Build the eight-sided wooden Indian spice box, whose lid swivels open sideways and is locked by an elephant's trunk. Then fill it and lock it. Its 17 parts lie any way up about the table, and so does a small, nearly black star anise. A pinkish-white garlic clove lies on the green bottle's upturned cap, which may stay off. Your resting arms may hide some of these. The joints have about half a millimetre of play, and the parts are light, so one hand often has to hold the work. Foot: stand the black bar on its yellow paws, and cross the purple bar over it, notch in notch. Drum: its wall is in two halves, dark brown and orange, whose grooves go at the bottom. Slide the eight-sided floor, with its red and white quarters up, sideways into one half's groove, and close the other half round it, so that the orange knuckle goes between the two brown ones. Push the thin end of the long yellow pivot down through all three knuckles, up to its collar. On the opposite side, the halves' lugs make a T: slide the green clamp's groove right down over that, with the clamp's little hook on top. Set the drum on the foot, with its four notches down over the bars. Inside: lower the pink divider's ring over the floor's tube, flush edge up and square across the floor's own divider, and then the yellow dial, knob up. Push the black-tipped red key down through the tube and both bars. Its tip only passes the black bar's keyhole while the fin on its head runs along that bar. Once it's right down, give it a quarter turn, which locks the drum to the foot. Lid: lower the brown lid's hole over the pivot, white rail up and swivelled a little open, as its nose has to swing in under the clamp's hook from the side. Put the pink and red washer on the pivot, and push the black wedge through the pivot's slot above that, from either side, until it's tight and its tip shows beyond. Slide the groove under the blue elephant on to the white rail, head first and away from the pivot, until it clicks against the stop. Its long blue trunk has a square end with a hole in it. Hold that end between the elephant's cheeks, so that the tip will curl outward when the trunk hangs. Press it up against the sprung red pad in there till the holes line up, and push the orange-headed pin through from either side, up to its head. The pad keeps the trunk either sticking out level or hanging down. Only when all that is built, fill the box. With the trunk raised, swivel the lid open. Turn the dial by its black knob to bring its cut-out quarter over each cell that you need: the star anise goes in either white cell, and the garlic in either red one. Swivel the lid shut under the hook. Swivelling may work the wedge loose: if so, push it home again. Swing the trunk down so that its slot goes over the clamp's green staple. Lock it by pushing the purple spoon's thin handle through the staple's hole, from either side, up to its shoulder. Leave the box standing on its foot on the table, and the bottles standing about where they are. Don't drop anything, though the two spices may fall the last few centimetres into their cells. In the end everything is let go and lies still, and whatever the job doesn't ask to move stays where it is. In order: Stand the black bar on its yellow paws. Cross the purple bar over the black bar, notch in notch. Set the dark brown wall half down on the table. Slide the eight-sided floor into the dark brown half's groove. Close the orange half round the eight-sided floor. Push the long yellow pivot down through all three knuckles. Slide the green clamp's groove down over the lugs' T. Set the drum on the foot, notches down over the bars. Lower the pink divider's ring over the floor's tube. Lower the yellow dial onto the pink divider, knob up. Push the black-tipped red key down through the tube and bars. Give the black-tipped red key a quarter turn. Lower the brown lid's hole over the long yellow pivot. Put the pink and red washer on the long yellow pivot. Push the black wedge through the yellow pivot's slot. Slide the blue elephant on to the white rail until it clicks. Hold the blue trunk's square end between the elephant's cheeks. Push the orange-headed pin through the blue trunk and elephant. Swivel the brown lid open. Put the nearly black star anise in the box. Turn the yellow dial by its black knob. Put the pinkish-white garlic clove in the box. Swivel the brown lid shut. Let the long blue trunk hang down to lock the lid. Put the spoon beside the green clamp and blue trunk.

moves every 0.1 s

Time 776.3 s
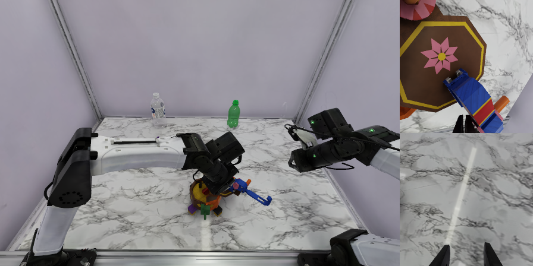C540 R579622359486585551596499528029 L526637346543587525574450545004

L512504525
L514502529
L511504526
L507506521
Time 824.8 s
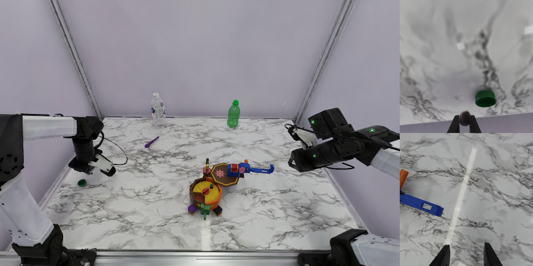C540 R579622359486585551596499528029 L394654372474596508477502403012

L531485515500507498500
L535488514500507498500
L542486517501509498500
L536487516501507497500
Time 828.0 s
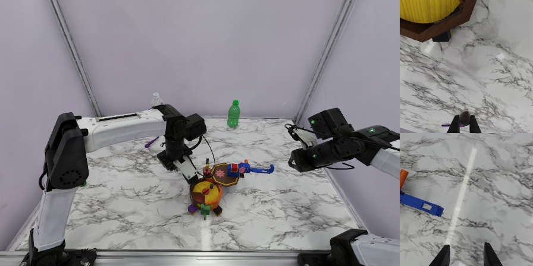C540 R579622359486585551596499528029 L481639364493598520424508435012

L531491474498506497500
L530491472498506497500
L535490469498507497500
L528491476498506497500
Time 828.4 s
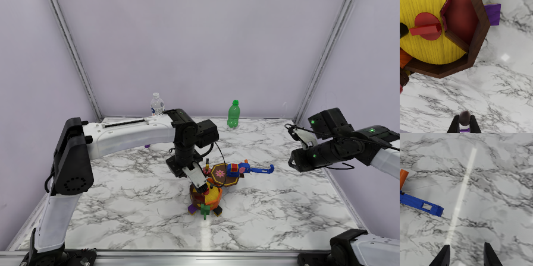C540 R579622359486585551596499528029 L490637356495598520420508441012

L527492473498506497500
L524492474498506497500
L524491475498505497500
L519492481498504497500
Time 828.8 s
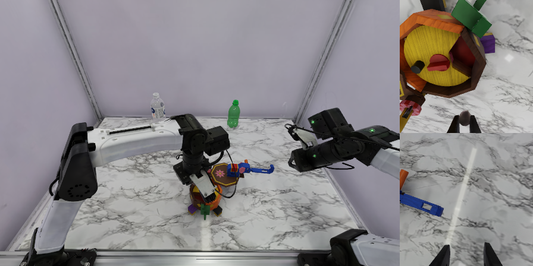C540 R579622359486585551596499528029 L496637349498598520416509446012

L517493482498503498500
L514495483498503498500
L514494484499503498500
L512495486499503498500
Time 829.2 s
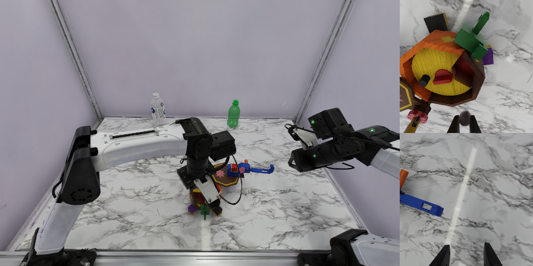C540 R579622359486585551596499528029 L499637345498598519415508448012

L511494489499502497500
L510497493499502497500
L508500496499501497500
L508503497499501497500
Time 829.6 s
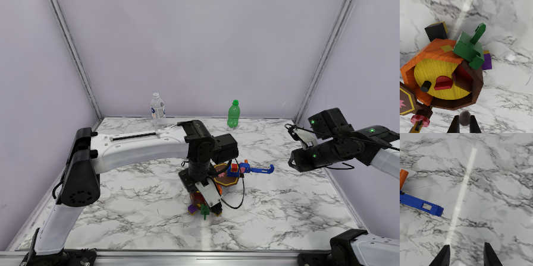C540 R579622359486585551596499528029 L500637343498598519414508449012

L509505497499501497500
L507505497
L507504496
L506503496
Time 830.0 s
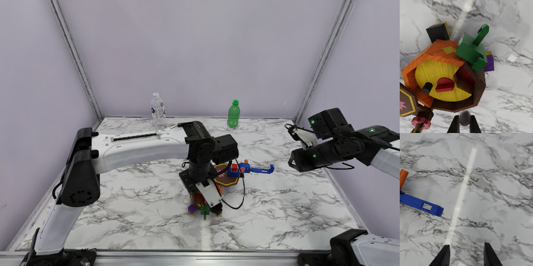C540 R579622359486585551596499528029 L501638343499598519414509449012

L506502496
L505502496
L505502496
L504502497
L503502498
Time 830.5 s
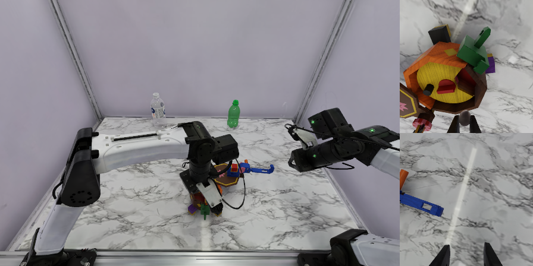C540 R579622359486585551596499528029 L502638343500598518414510449012

L502501498
hold
hold
hold
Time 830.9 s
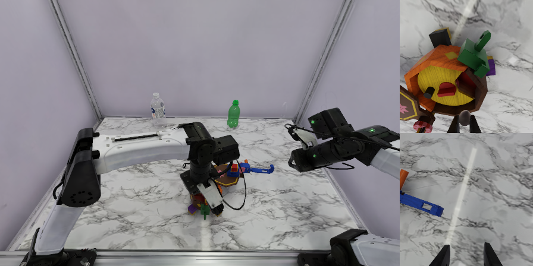C540 R579622359486585551596499528029 L502638342500598518414510450012

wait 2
L500505503
L500510505
L500514505
L500515504
L502512504
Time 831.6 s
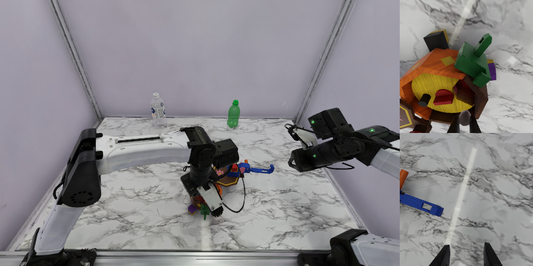C540 R579622359486585551596499528029 L502642342500598518414509450012

L502510504
L502509504
L500509504
L500509505
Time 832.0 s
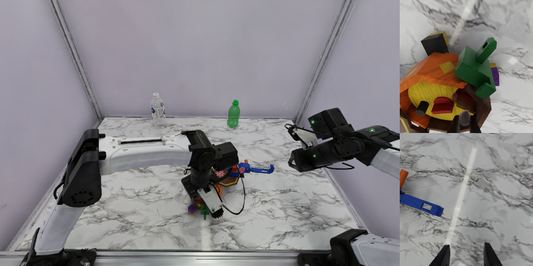C540 R579622359486585551596499528029 L502645342500598518414509450012

L500507505
L500504504
L499502504
L499501504
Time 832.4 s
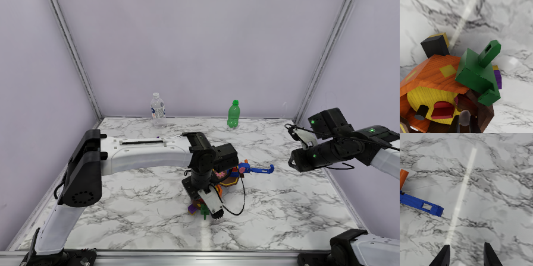C540 R579622359486585551596499528029 L503646342501598518414510450012

L498501504
L498501504
L498501503
L498500503
L498500503
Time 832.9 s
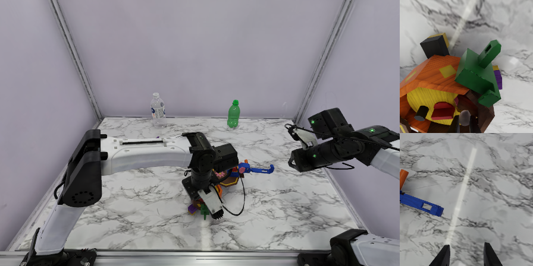C540 R579622359486585551596499528029 L503646343501598518414510450012

L498500503
L499500502
hold
hold
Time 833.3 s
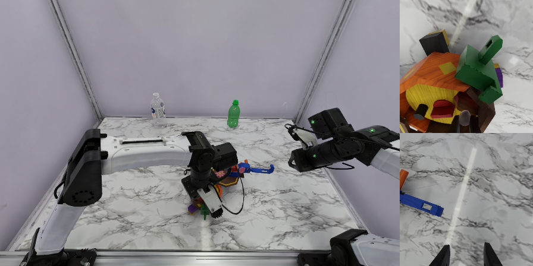C540 R579622359486585551596499528029 L502646343501598518414510450012

hold
L500500500501500499514
L500500500500500499507
hold
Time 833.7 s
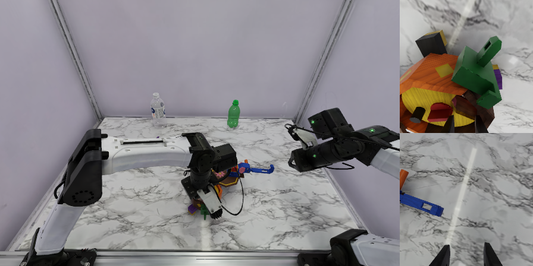C540 R579622359486585551596499528029 L502647343500598518414509450021

L502496500
L502496500
L501496500
L502496500
L501496500
L501496500
L501496500
L501496501
L501496500
L501496501
L501496501
L501496501
L501496501
L501496501
L501497501
L501497501
L501497500
L501498500
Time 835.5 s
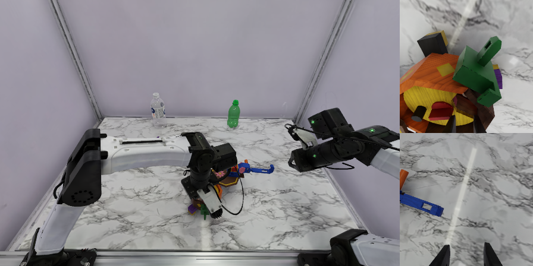C540 R579622359486585551596499528029 L502647343501598518414510450020

hold
hold
hold
R487497507494501503477 L501495499
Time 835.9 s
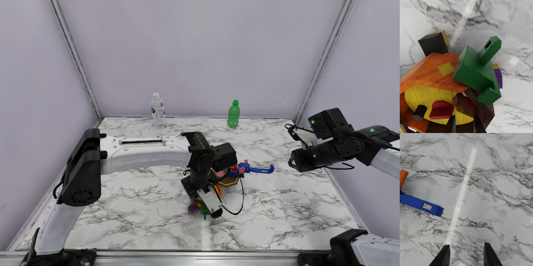C540 R579622359486585551596499528024 L502646343501598518414510450020

R474494514489502505477 L501490497
R473492516489502506487 L500489497
R467495517487503506500 L497487495
R467498512485505506500 L494484493
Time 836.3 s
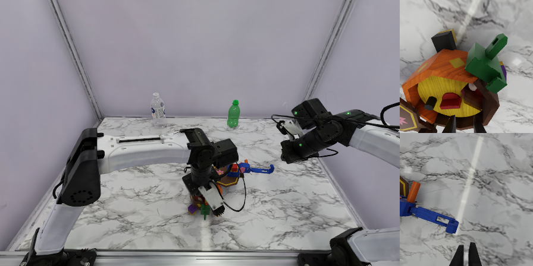C540 R571622365483590541596506527003 L504643344504598519414513450020

R465493512486506506500 L494482492
R461498513485507506500 L489480497499494501500
R463505510483508505500 L483480502499490500500
R463507508482508504500 L479481506499486499500
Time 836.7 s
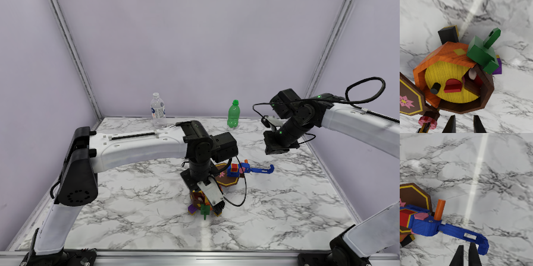C540 R559622371480594529597513522003 L503636344505598519416514447020

R462510507482508503500 L477483511499483498500
R462512504482508502500 L475487512499481497500
R462514502483508501500 L475493510498481497500
R463517500483509500500 L474498509497481498500
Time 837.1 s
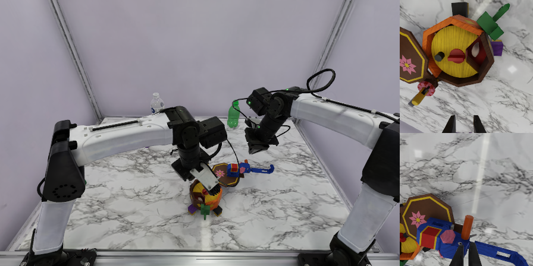C540 R546627375480597515597518515003 L496629349508597521427520435020

R464520498483509499500 L475501508497481498500
R466522496483509498500 L477502509497481497500
R474527495486507498500 L473501510498478496500
R482531493490506498500 L472498512498476494500
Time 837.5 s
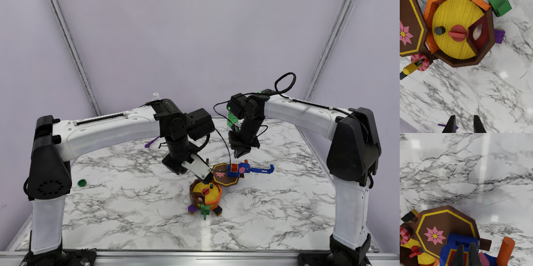C540 R535636377482598504598518507003 L489626353508597522441522423020

R493522493493505499500 L469497513498474493500
R498512494496504500500 L469497513498473492500
R500507495497502499500 L469499512498472492500
R501507494497502499500 L470501510498472492500
